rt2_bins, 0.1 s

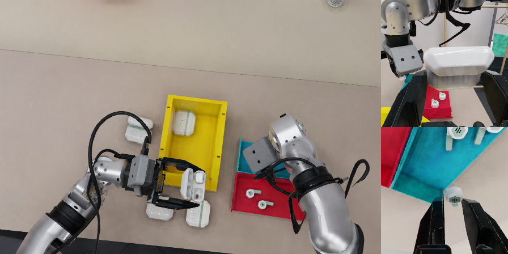R 375 -149 57, 16 -27 -95, 84 54 -1, 16. L 253 28 158, -3 -99 12, -100 3 1, 53. Camera 107 15 1005, 29 4 -96, 15 -99 0

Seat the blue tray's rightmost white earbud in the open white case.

0 128 128 128 128 128 128 226 128 128 128 128 128 128 111
